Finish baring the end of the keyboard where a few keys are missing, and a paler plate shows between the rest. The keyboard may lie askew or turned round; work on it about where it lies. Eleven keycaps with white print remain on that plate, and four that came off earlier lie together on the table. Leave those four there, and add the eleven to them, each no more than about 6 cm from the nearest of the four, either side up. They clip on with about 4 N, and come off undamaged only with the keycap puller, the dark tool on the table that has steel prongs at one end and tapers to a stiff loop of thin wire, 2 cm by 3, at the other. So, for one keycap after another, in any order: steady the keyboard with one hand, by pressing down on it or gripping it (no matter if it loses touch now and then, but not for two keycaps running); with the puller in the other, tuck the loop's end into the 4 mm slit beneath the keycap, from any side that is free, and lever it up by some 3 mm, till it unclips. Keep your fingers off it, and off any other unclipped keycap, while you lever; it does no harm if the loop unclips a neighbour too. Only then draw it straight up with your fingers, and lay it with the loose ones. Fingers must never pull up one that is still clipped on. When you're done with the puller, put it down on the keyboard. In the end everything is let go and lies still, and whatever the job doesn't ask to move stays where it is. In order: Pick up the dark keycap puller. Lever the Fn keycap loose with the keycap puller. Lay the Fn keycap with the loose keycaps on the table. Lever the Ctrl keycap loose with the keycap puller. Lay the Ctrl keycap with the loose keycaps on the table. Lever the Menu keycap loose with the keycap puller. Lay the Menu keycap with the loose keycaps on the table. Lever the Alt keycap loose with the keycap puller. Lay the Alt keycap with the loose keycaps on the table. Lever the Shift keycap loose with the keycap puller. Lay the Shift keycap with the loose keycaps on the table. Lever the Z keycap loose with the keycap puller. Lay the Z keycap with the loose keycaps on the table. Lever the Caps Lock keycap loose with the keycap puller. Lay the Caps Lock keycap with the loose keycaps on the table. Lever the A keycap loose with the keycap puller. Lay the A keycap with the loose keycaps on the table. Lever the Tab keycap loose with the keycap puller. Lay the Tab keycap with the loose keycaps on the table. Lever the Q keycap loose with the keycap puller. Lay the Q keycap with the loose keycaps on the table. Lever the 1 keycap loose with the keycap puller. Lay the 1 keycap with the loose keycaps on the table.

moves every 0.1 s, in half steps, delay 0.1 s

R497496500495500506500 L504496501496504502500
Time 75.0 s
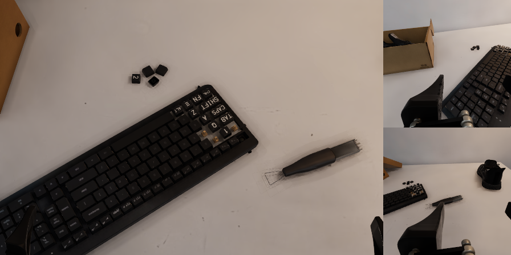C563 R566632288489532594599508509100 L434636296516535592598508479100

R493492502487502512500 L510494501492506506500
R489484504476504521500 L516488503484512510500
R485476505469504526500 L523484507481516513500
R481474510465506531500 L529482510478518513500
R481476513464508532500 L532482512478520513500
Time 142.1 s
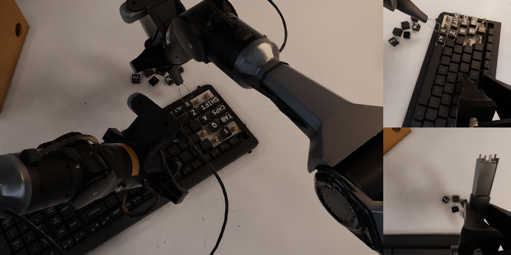C563 R486651364470584546584500555024 L489658318536584540574500432026

R501504498 L494526489
R503504497 L497520492
R504506495 L495520490
R504504493 L495520490
R505502491 L495520490
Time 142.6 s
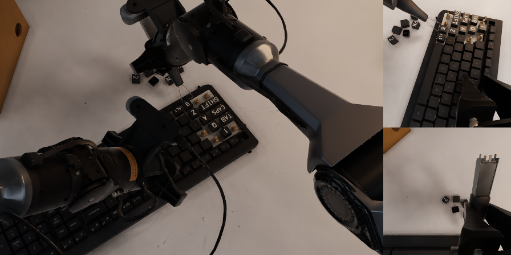C563 R485652364470584546584500555024 L489659318537584541574500433026

R506504490 L495520490
R506504490 L495518490
R508506488 L494518492496500505500
R508506488 L494516492496500505500
R508506488 L492516491496500505500
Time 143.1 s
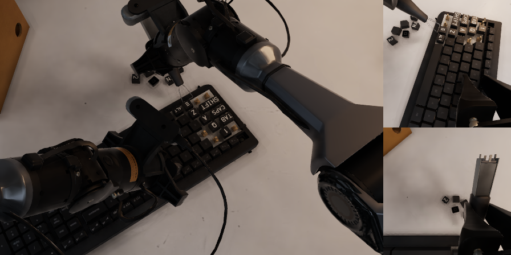C563 R486651364469583547584500555024 L490659318538583541574499433026

R508506488494500498490 L492516491495500506500
R508506488494500498490 L492514491496500505500
R508508488494500498490 L492514491496502505500
R508506488494502498490 L492514491495502506500
R506506490494502498490 L491514492495502506500
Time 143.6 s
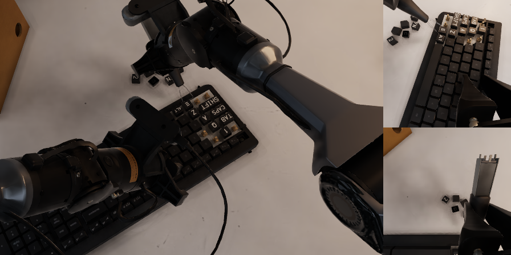C563 R486651363469583547584500555024 L490659318538583541574499433026

R504506493 L492514491495502506500
R504506493 L494514492498500506500
R504504495 L492514491498500506500
R502504494 L492514491495500506500
R503504497 L492514491495500506500
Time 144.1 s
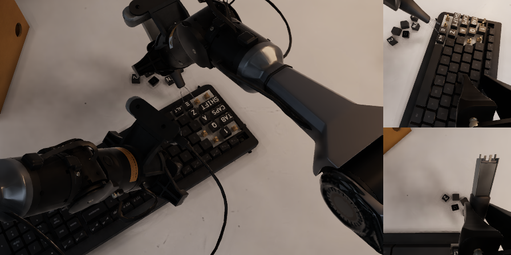C563 R486652362470584546584500554024 L490659318538583541574499433026

L491514492496502507500
L494512492496502505500
L494512492496502505500
L494512492498502506500
L494512492498500506500
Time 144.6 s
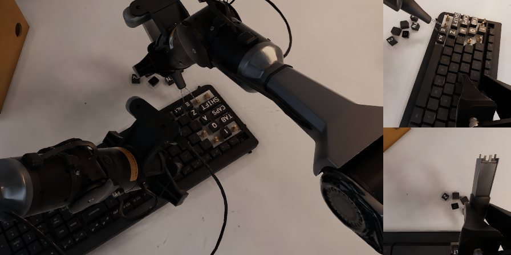C563 R487652362471584546584500554024 L490659318539583541574499433026

L494512492496500505500
L494512492496500505500
L494512492496500505500
L494512492496500505500
R505502504492498512490 L494512492496500505500
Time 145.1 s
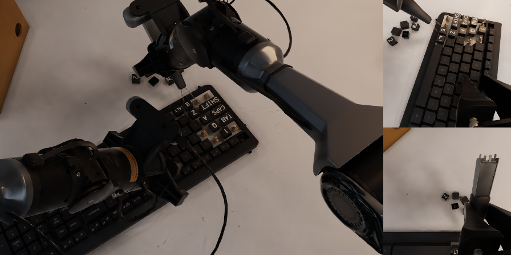C563 R487652362471584546584500554024 L490659318539583541574499433026

R510500506483498525490 L494512492496500505500
R512500508477498535490 L494512492496500505500
R515502508474498538490 L494512492496500505500
R509502505482498527490 L494512492496500505500
R503502503491498513490 L494512492496500505500
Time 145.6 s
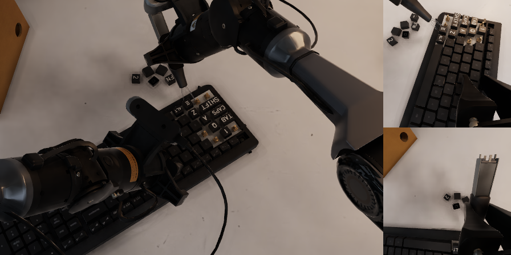C563 R488651363455582536582521553024 L490659318539583541574499433026

R492500501505498491490 L494512492496500505500
R484498500516500476490 L494512492496500505500
R478496504523500465490 L494512492496500505500
R471494512529500461490 L494512492496500505500
R478486513522500474490 L494512492496500505500
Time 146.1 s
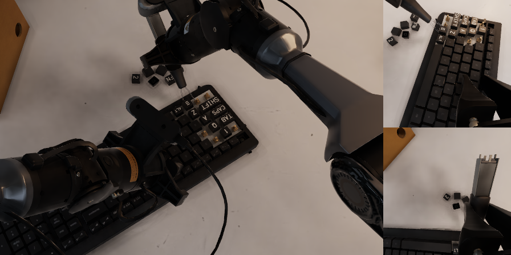C563 R487652363463584539583511554024 L490659318539583541574499433026

R487478515515500489490 L494512492496500505500
R492464515511500499490 L495504496496500505500
R497448516512502505490 L500496500496500505500
R507440522513502506490 L503484503496500505500
R517430529515504508490 L506474505
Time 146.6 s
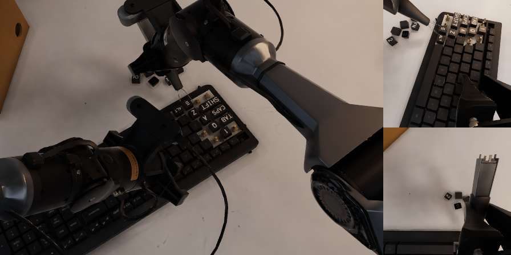C563 R485651362471586542584501555024 L490659318538583541574499433026

R541436544513510506490 L507468522495506509500
R562448557512514505490 L511462539492512512500
R569458561510516504490 L513458549492514512500
R572462561510516504490 L514458560492514509500
R572460561512516505490 L516460567492512509500
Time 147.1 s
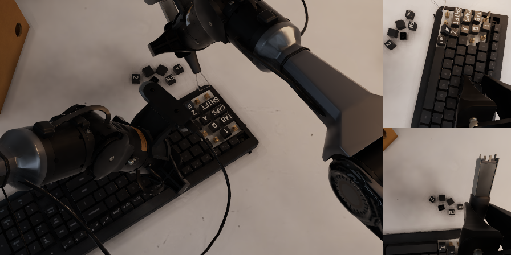C563 R495647368475585546588500548024 L490659321530591530569501428026

R567458557512516505490 L517462566493512508500
R570458557512516505490 L516464567495514509500
R570460554512516505490 L514466566495514509500
R567460551512514505490 L514466563495512509500
R547460541512510505490 L511466547499508504500
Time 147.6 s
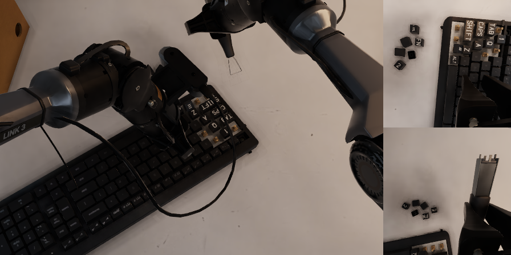C563 R510647376481585549593500537024 L491658331522596517562500421026

R538462536512508505490 L510468543500506503500
R530462532512506505490 L508470542503506503500
R529464531512506505490 L508472542504506501500
R527464529512506505490 L507470538504504501500
R522464527512504505490 L505468537506504500500
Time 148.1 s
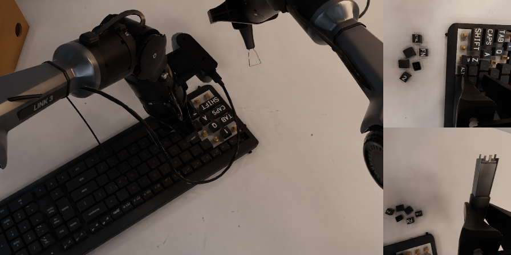C563 R519646380484585550595500531024 L492659336518598510557498418026

R517464526512504505490 L505468534506502500500
R516466525512502505490 L505468534508502499500
R514466523513502503490 L505468534508502499500
R516466525513502503490 L505470534508502499500
R511466523513502503490 L505470531507502498500
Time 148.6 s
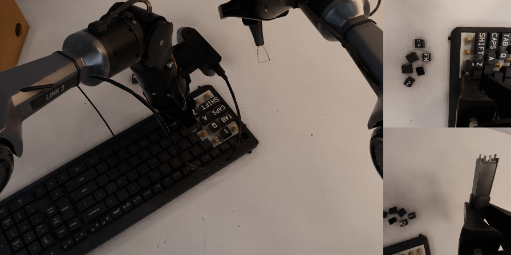C563 R523646382485585550596500529024 L493659339515599506555497417026

R507464522513502503490 L505470528508500497500
R503464521513500503490 L504472525510500498500
R501464520513500503490 L503470524511498496500
R500466518512500505490 L503470524511498496500
R501466520513500503490 L503470524510498495500
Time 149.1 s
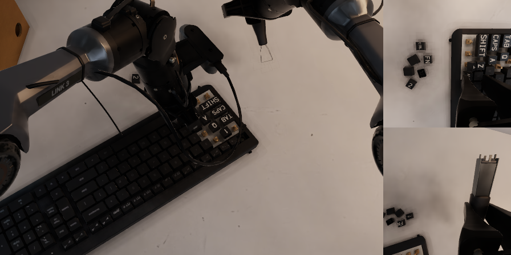C563 R524646382486585550596500528024 L493659339514599505554496416026

R500468518513500503490 L504472520510498495500
R498474514510500504490 L504478514507498495500
R498484509 L503484508505500497500
R499494504 L503484508
L503488505
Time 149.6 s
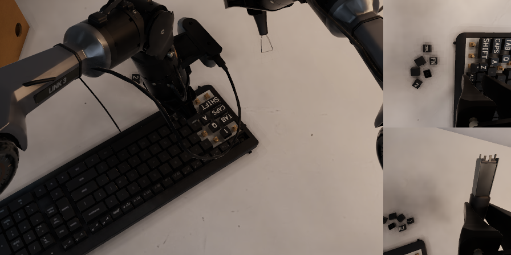C563 R525642384484582555596500528024 L493658342515599508555498416026

L503492503
hold
hold
hold
L501500498502508501500
L500498497503516503500
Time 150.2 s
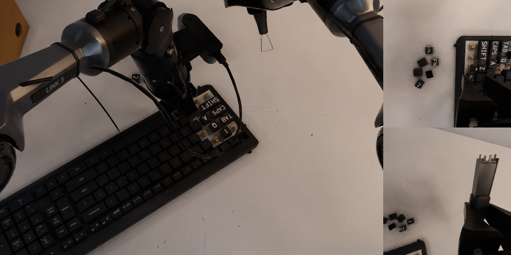C563 R524642385484582555596500528024 L493656343516598509554499416026

L501496498503530505500
L501496498505540507500
L501496496505546510500
L499502492501550511500
L501504490501550511500
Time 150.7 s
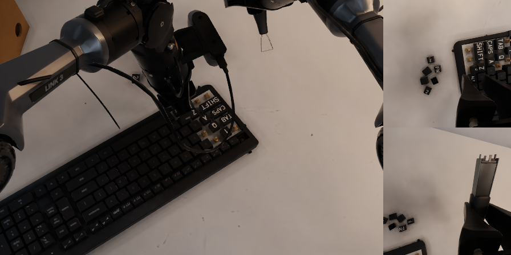C563 R524642385484582555596500528024 L494654344517598512535505407026

L504506490499550513500
L505512488499550513500
L505514488499550513500
L503516487499550513500
L502516489498550514500
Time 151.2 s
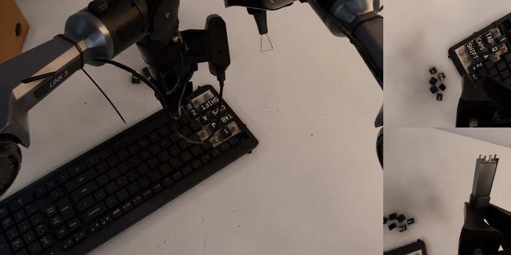C563 R524642385484582555596500528024 L495652345515598511502510401026

L505518488498550514500
L505518488498550514500
L505518488498550514500
L505518488498550514500
L502518489498550514500
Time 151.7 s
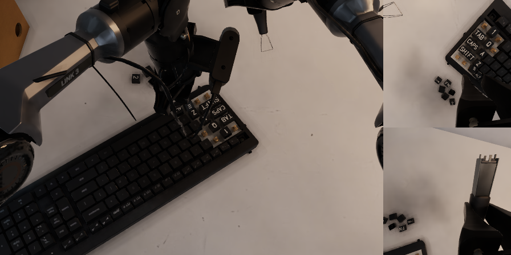C563 R524642385484582555596500528024 L496652345512599510469513406026

L502520489499550513500
L502520489499550513500
L504520490499550513500
L502522489498550514500
L502522489498550514500
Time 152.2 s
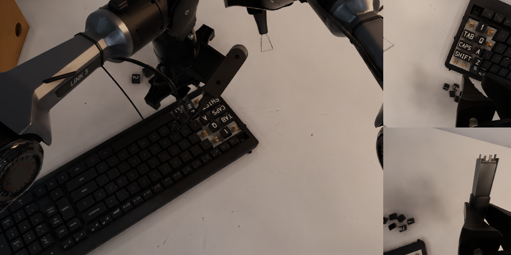C563 R524642385484582555596500528024 L497652345510599510439514422026

L501524487498550514500
L499524486498550514500
L499522486495534512500
L498520487495518509500
L498520487493506505500
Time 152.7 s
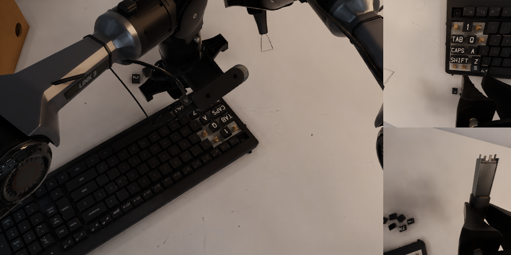C563 R524642385484582555596500528024 L498653345507599510418512444026

L496518486493504505500
L496518486493502505500
L498518487493502505500
L498518487493502505500
L496514489495500503500
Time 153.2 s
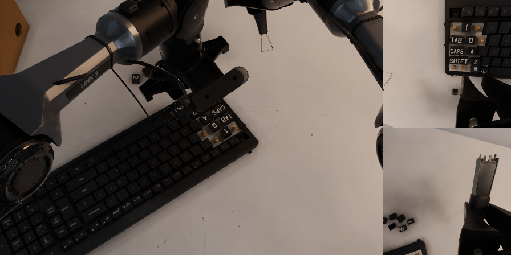C563 R524642385484582555596500528024 L497654345507599509417511445026

L498508493
L498502496
hold
hold
L501514496
L501526493
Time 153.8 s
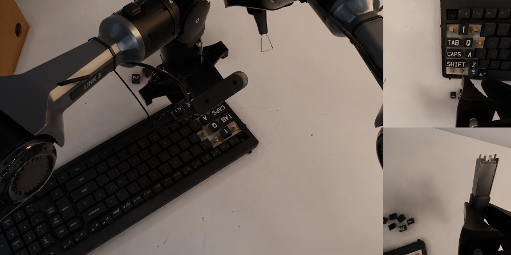C563 R524642385484582555596500528024 L497656344505600507417508445026

L503526497
L506520502
L506510508
L505506507
L505504507
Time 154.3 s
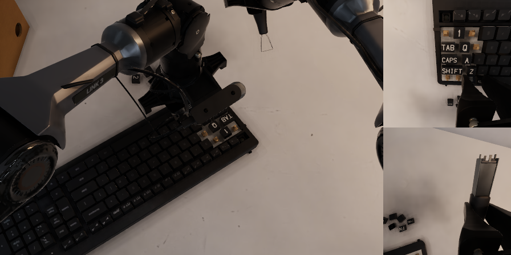C563 R524642385484582555596500528024 L496659342504600506416506445026

L505504507
L505504507501500498495
L505504507501500498495
L505502507501500498495
L503502505501500498495
L503502505501500498495
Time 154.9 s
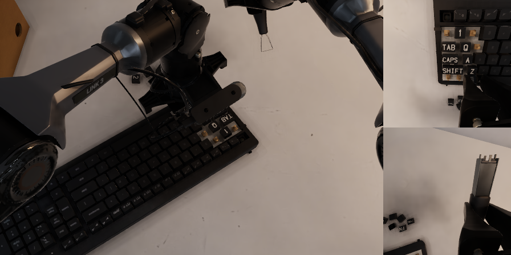C563 R524642385484582555596500528024 L497659342504600506416507445020

L503502503500500500495
L502502501500500500495
L500502500500500500495
L498502499500500500495
L498502499500500500495
